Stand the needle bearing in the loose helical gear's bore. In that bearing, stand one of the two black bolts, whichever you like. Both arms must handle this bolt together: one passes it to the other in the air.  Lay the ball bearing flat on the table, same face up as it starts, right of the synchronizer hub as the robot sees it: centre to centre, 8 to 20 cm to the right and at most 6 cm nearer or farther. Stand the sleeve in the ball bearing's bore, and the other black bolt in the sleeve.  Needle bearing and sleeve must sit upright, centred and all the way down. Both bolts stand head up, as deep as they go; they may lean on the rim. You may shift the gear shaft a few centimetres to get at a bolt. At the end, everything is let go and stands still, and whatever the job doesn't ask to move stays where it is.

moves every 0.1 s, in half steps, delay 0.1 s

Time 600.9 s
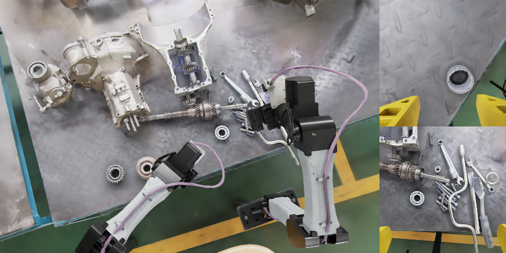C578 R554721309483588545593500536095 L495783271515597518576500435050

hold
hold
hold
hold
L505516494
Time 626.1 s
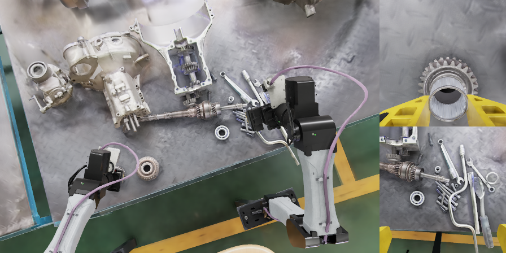C578 R554721309483588545593500536095 L434785266504597524599499485030

L500508490
L500508493
L501508494
L500504497
hold
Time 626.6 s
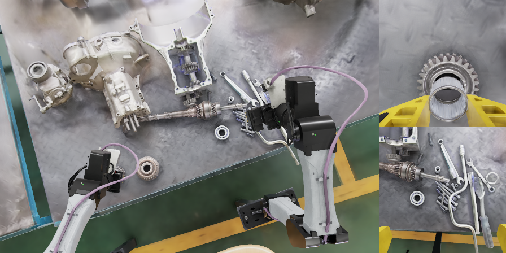C578 R554721309483588545593500536095 L434785265504597522599499485030

hold
L502506499
L502508499
L502510499
L501510502
L501510504
L500512507
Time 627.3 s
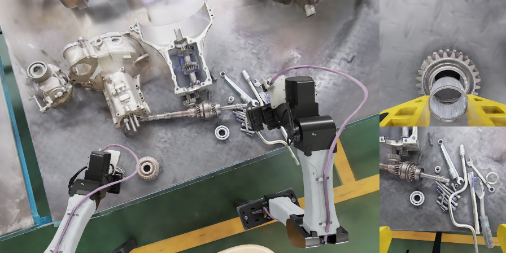C578 R554721309483588545593500536095 L434786264504598521599499485030

L502516509
L502520509
L502518509
L500514507
L502514506
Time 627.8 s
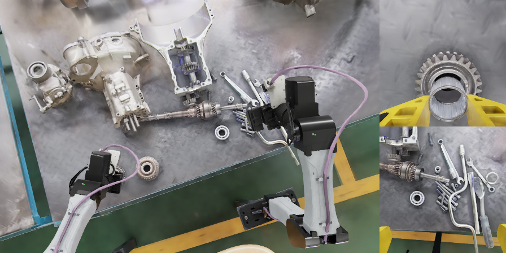C578 R554721309483588545593500536095 L434787264504597522599499485030

L501514504
L501514504
L501514504
L500514503
L500506500
L500496500
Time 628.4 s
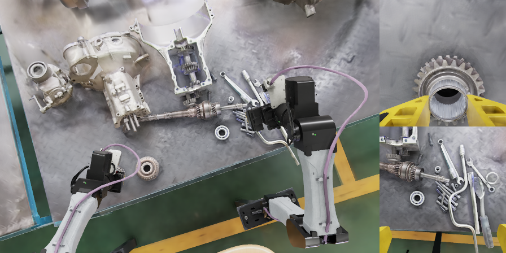C578 R554721309483588545593500536095 L434790265504598521599499485030

L500494500
L500494500
L500494500
L500494500
L500494500
L500494500
L500494500
L500496500
L500496500501500502514
L500496500501500502512
L500498500501500502509
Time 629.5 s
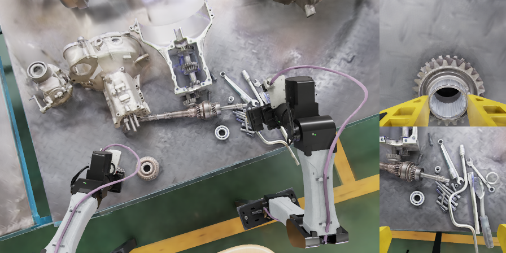C578 R554721309483588545593500536095 L434790265504598522599499485042

hold
hold
hold
hold
hold
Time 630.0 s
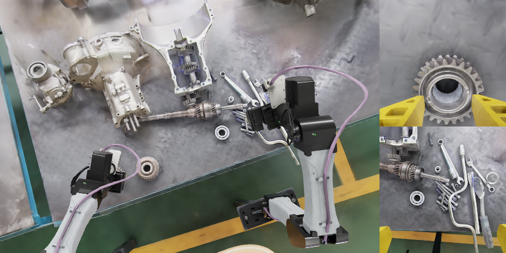C578 R554721309483588545593500536095 L434789265504597522599500485042

hold
hold
R492520499497504500476 L500476500
R483542498494506499476 L500452500
R476566498493512498486 L499424498
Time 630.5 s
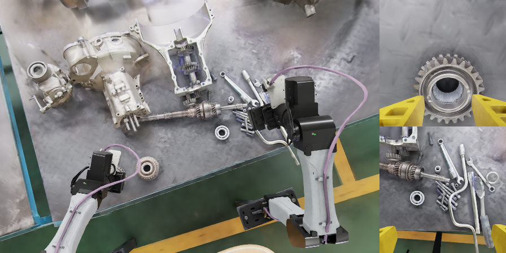C578 R553723308483589543594501535078 L434789264503598521599500485042

R470572500494514499500 L501406502
R478550507502516499500 L500420497
R478548511504518499500 L498432487
R475554514504520499500 L497438480493500500500
R472562509502520499500 L497434482493500500500
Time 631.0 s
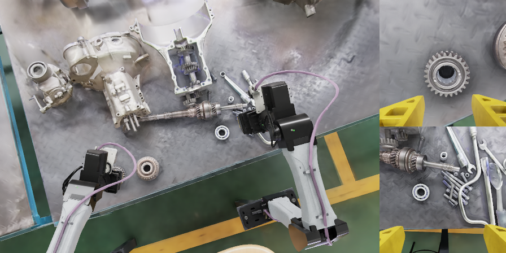C578 R547738306486592536595502531071 L434774264504597524599500485042

R472568509499520498500 L499446488
R471568512500522500500 L500468493
R472570513499522498500 L498488491
R470576513498522497500 L499494496
R468580514498522497500 L501492502
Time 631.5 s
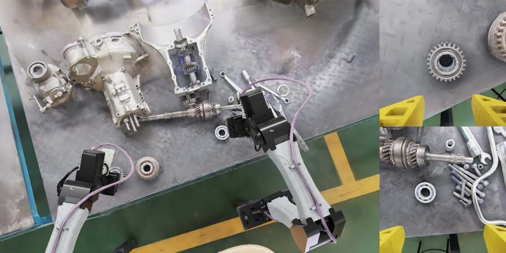C578 R541752305491594532597502523071 L434768262503598522599500485042

R470578513498522497500 L501492504
R470578513498522497500 L502492506
R470576513499522498500 L502494506
R471574512499520498500 L501498504
R483554510499516498500
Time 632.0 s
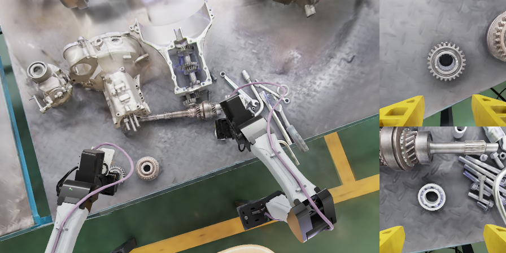C578 R534768305495596527599501514071 L434767263503598522599500485042

R487544512500514497500
R490540510500512497500
R491542504500510497500
R494542502498510497500
R497534502499508496500
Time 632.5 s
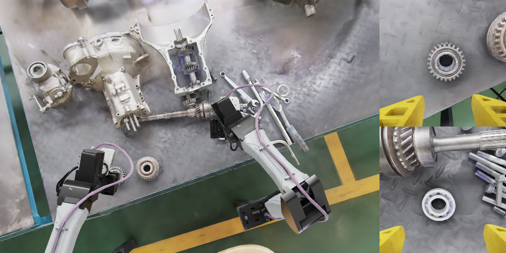C578 R531777305497597524600502507071 L434767263503597522599500485042

R497528502499508496500
R498528501499506496500
R500528500499506496500
R502530499498506494500
R502526496498504494500
